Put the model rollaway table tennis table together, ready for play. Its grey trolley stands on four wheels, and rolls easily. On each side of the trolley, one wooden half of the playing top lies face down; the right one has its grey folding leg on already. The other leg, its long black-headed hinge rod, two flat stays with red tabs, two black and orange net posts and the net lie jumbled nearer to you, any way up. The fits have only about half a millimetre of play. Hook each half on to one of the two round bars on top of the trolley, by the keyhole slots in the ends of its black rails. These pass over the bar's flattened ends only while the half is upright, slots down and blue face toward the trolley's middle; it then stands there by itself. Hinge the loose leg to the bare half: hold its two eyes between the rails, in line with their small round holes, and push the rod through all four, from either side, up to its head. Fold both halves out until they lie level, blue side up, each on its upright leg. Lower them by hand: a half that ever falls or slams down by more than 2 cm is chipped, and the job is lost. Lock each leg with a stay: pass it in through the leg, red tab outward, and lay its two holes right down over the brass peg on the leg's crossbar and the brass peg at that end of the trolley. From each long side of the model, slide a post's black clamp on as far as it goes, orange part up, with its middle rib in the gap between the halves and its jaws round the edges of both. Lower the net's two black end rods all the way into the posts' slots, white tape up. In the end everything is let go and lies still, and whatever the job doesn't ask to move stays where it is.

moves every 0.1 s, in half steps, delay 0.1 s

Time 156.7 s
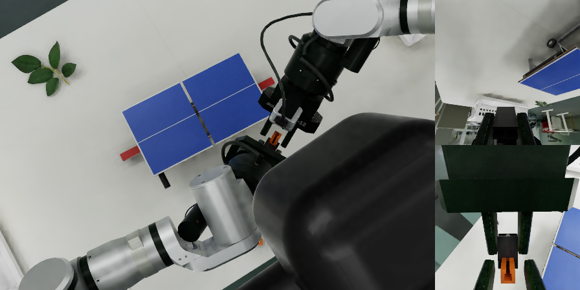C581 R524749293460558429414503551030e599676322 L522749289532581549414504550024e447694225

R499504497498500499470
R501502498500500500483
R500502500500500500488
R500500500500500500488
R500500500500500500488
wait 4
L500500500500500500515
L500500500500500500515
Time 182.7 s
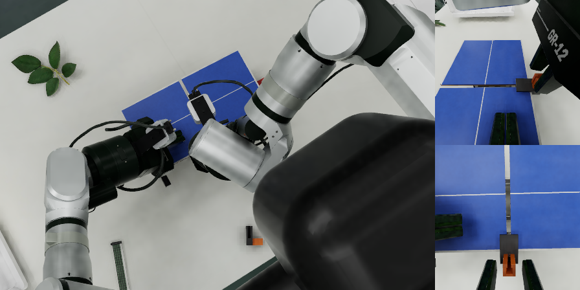C581 R497766293488597523588499547026e542668315 L479768297575552540547500412000e450698223

R495470504 L502480501
R496476502 L500484500
R499480502 L500486500
R497486501 L500490500
R496494502e494488498 L502496501
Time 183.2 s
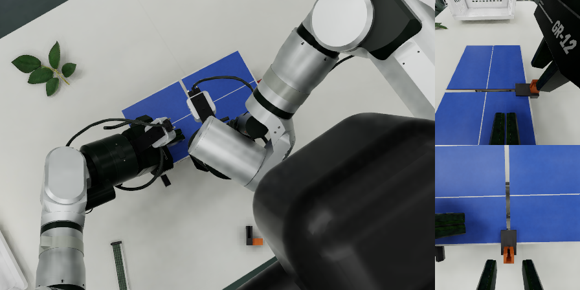C581 R497761293488597523588499547026e542664316 L479764297575552540547500412000e448698220

R497496501e494490498
R499498502
hold
hold
L499498487502502501500e493500488
L494494452502510501500e482496463
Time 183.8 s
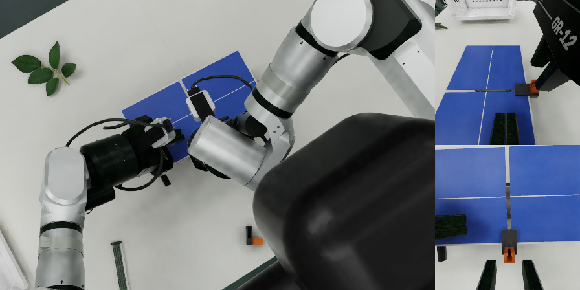C581 R497760293488597523588500547026e541663316 L479764297575552540547500412000e447697218

L489494406501518503500e468490434
L492490373498524503500e459482414
L498486361494528501500e462474411
L504484374496526499500e470472424
L504486416497516498500e482480449
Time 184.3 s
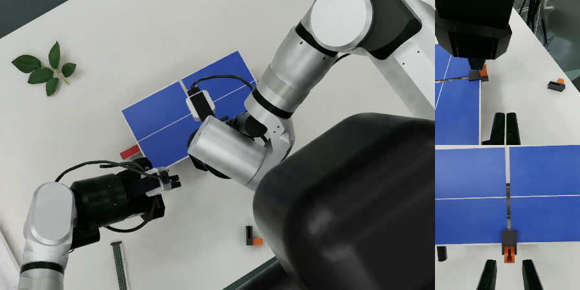C581 R497760293488596523588500547026e541663316 L478761271580554525530500405000e440694203

L504492462498506499500e493490476
L501496491
hold
hold
hold
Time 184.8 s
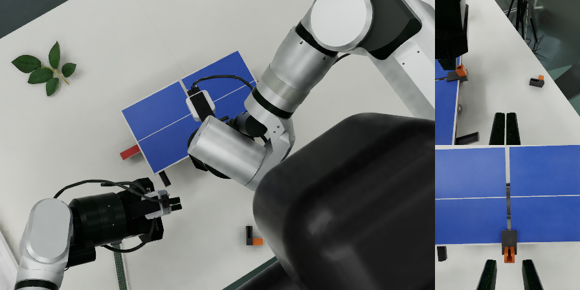C581 R497760293488596523588500547026e541663316 L479760264582554521525499403000e439693198

L533532484498508499500e515518506
L613594444499524494500e555558516
L684630408500540490500e589584522
L669598412500536490500e582568518
L583540460501518496500e540530508
L518508491
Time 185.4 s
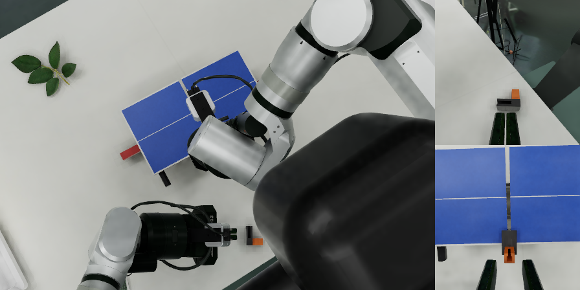C581 R497760293488596523588500547026e541663316 L507780249586550502503499400000e452704201

hold
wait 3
L502504501500500500540
L504508501500500500540
L511512502501500498540
L512514503501500498527
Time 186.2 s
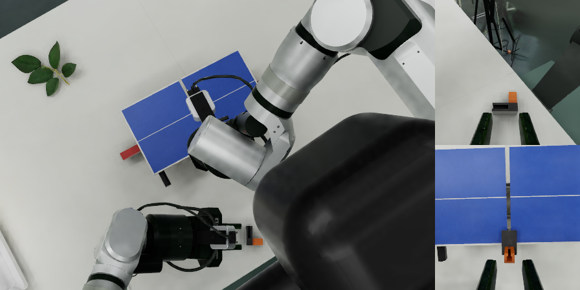C581 R497760293488596523588500547026e541663316 L509782248586550501502500400035e453705202

L513514502500500500514
L513512502500500500505
L513512499
L512514501
L514518500
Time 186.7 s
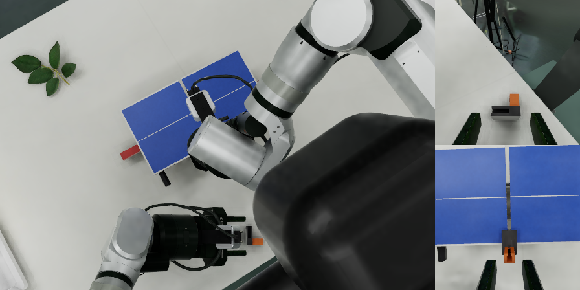C581 R497760293488596523588500547026e541663316 L511785249586550502502500400055e456707203

L519520501
L519520501
L517518500
L514518500
L512514501
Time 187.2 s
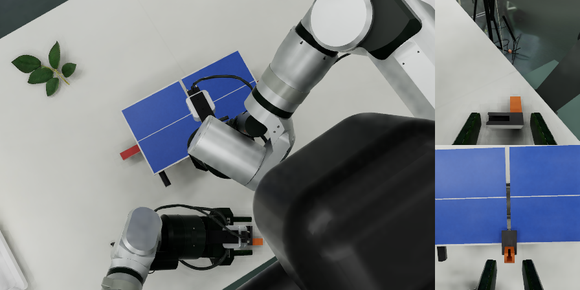C581 R497760293488596523588500547026e541663316 L515790249586550502502500400055e461709206

L512510501
L509504501500500500460
L504502501500500500460
L503500499500502500460
L503500499500502500461
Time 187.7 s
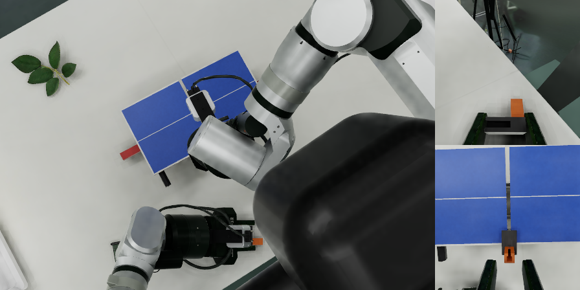C581 R497760293488596523588500547026e541663316 L516792249586551502502500400040e463710207

L503500499500500500461
L501500498501500498461
hold
hold
L500488500
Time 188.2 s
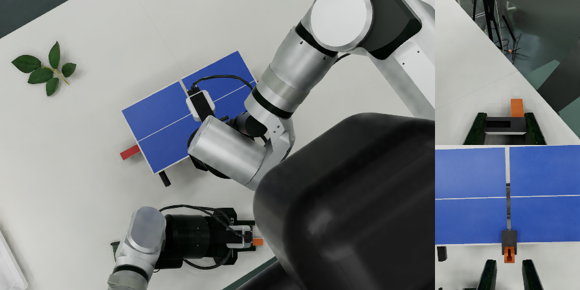C581 R497760293488596523588500547026e541663316 L516792249587550502502500400040e462710207

L500478500
L498472499
L498470499
L498478499
L499484497
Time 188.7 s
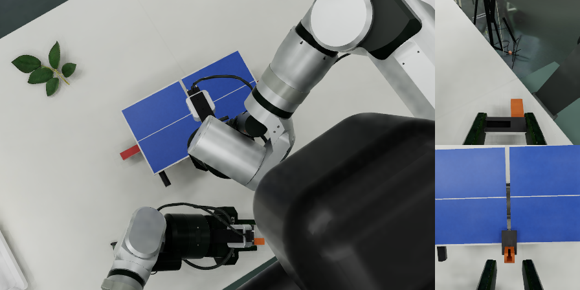C581 R497760293488596523588500547026e541663316 L517786249587550502502500400040e459708204

L499486497
L498492499
hold
hold
hold
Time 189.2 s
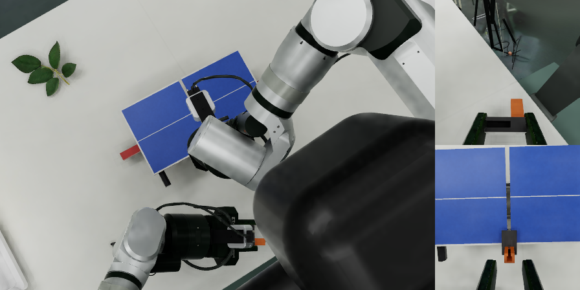C581 R497760293488596523588500547026e542663316 L517784249587550502502500400040e457708202

R505502493494506501500e505502503
R514504476480524501500e523508513
R526502455458548501500e546518524
R528494437440572503500e571524534
R525476435430590503500e592528539
R516456441422602500500e611528537
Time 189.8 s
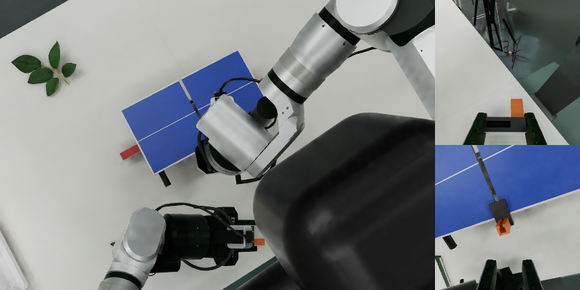C581 R501759283490599494599510506026e553666321 L517784249587550502502500400040e457708202

R504436462419612498500e624524531
R494418491420616496500e632516523
R489408524423614496500e636506513
R489404551429610495500e631494503
R497410571436600495500e623484494
